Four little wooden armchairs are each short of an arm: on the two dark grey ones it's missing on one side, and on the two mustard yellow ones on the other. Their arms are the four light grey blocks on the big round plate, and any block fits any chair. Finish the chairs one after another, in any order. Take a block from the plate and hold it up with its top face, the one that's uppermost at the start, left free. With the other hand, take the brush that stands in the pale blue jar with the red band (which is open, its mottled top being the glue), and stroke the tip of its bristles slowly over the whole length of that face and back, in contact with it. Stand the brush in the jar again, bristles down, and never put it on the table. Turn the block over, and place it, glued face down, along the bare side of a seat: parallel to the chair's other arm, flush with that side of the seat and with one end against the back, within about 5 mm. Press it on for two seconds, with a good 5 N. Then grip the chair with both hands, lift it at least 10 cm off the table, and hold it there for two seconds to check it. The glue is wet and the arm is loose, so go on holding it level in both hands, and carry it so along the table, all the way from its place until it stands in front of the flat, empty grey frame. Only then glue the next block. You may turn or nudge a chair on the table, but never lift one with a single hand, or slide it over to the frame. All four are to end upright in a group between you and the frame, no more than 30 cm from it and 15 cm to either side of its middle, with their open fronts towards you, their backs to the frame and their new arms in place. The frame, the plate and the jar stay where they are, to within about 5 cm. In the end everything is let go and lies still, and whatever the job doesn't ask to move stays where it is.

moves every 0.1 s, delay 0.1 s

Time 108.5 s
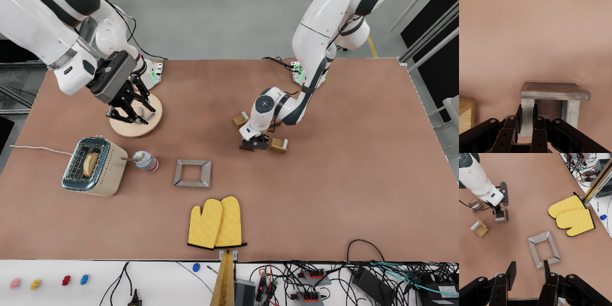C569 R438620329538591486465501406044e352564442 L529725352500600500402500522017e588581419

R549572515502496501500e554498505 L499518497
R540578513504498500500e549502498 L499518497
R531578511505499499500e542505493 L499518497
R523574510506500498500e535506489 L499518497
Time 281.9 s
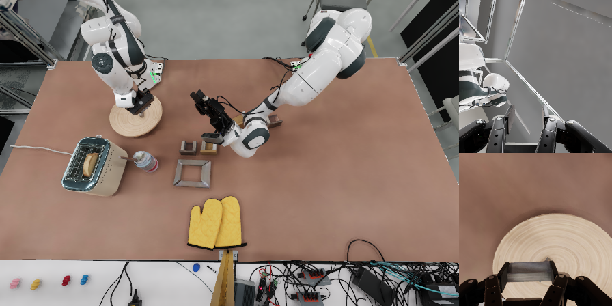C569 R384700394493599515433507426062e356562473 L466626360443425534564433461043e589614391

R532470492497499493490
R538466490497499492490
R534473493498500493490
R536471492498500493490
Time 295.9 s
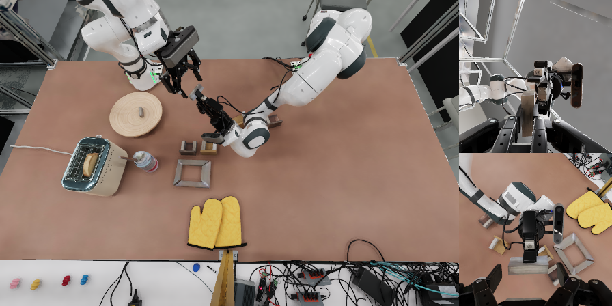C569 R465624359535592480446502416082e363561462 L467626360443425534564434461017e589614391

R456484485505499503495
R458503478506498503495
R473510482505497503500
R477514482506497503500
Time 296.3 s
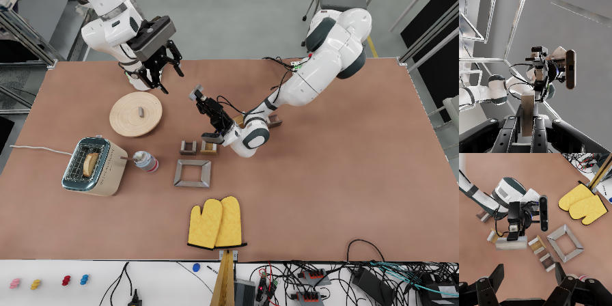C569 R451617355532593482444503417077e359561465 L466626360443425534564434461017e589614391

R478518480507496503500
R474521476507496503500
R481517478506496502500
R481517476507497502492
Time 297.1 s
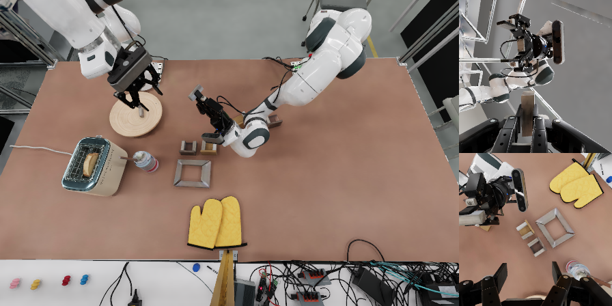C569 R432627346526596490444507418069e360561460 L466627360443425534563433461017e589614391

R481515474507497501500
R476517472508496502500
R483514476507496501500
R482515474507497501492
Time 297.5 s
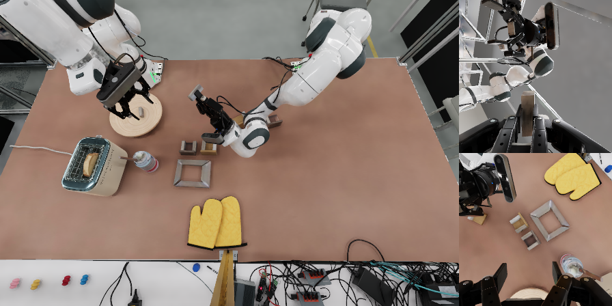C569 R423631341524597495444509418070e361561455 L466626360443425534564433461017e589614391

R481516473507497501492
R476517471508497501493
R483514475507496501500
R482515474507496501500
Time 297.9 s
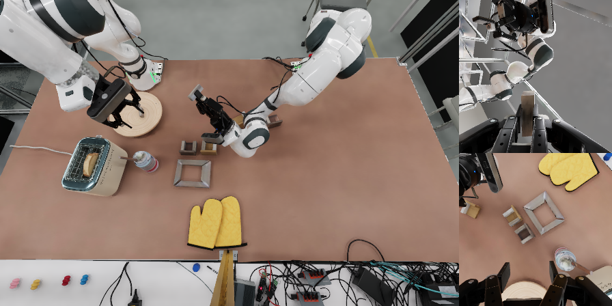C569 R414635335521598499443512418062e363562450 L466626360443426535564433461017e589614391

R481516473507496501500
R476518470508497501500
R482514474506497500500
R481516472506497500492
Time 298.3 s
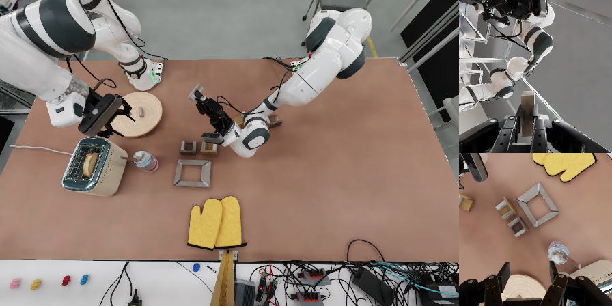C569 R405640330519598504444514419062e365563443 L466626360443426535564433461017e589614391

R480517472507497500492
R476518471508496501493
R483515475507497500500
R482517472507497500500
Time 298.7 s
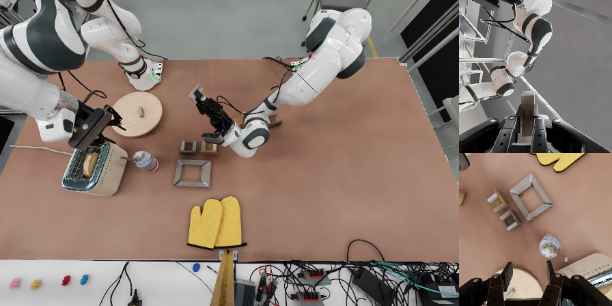C569 R396644324516598508443516419054e366565436 L466626360443426535564433461017e589614391

R481519471507497500500
R476521469507496500500
R483517474506497499500
R488523477506497499494
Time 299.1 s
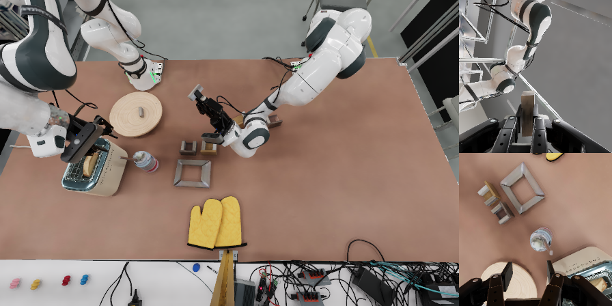C569 R387648319513598513443518420055e368568428 L466626360443426535564433461017e589614391

R493527481505497498494
R496528484505497498494
R497527485505497497500
R500521486504497497500
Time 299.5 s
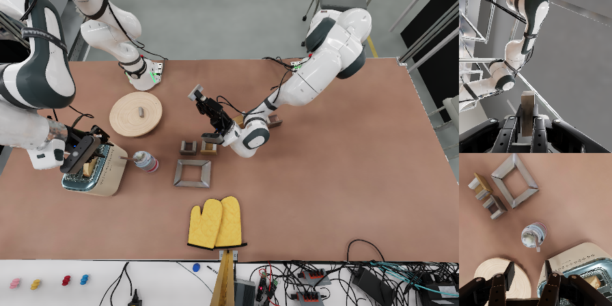C569 R382655315511598517443520421049e368572422 L466626360443426535564433461017e589614391

R505518489502497496500
R509516491502497496500
R511515493501498496500
R512516493501498496500
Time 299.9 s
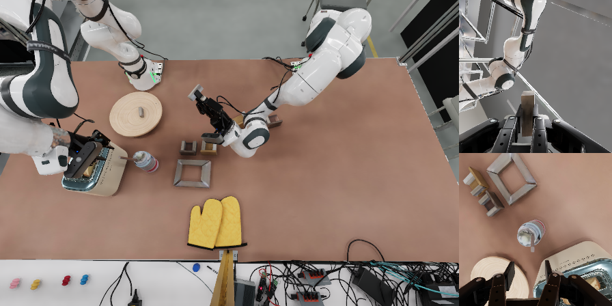C569 R380659315510598519443521421049e369573419 L466626360443426535564433461017e589614391

R512517494501498495500
R513518496501498495500
R513519497500498495500
R513516497500498495500
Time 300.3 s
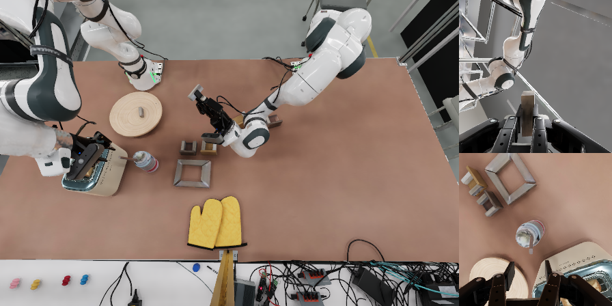C569 R380662314510598519443521421049e369574418 L466626360443426535564433461017e589614391

R513513497500498495500
R514510497501498495500
R514508497501498495500
R514507497501498495500
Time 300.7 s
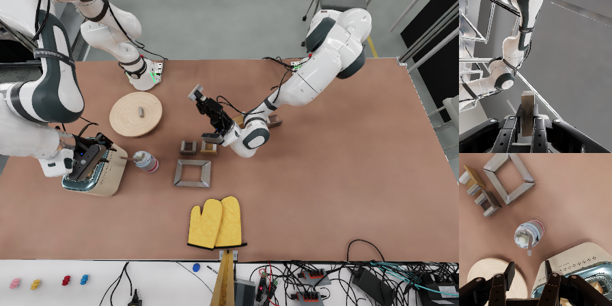C569 R380663314509598519443521421049e369574418 L466626360443426535564433461017e589614391

R513507497501498495500
R510507496501498497500
R506506496
R503503496
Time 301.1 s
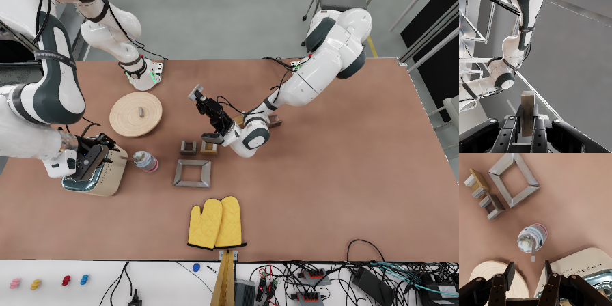C569 R383665315513597520445524420049e370574418 L466626360443426535564433461017e589614391

R501500496
R499497496
R498497497
R498497499
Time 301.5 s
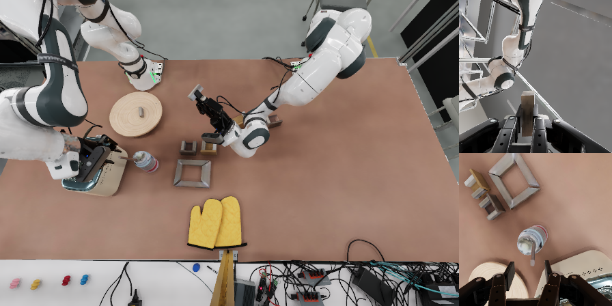C569 R383666314513597520445524420049e370575417 L466626360443426535564433461017e589614391

R499499501
hold
R500501502
R500500502
hold
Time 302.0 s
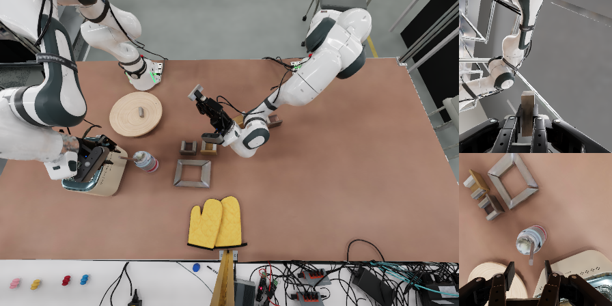C569 R383665313513597520445523420049e370575416 L466626360443426535564433461017e589614391

hold
hold
hold
hold
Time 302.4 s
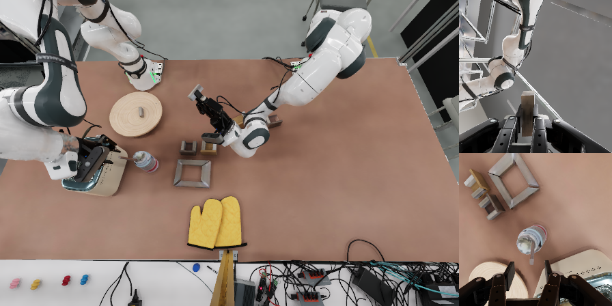C569 R383665313513597520445524420049e370575416 L466626360443426535564433461017e589614391

hold
R500509502500503500500
R500518504500506499500
R501528506500506499500
R502534508499506500500
R502528508499505501500
R504525508499504501494
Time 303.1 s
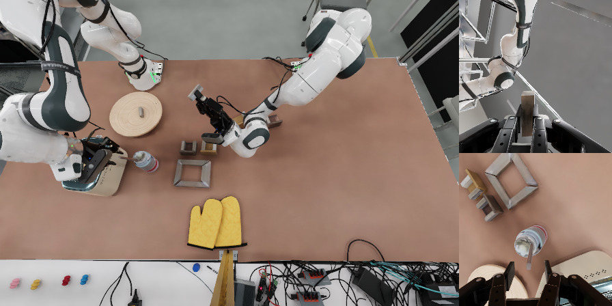C569 R383672314514597521443525421049e370576416 L466626360443426535564433461017e589614391

R505521508499503500494
R505519507499503500495
R504516506499503500500
R503515506499503500500
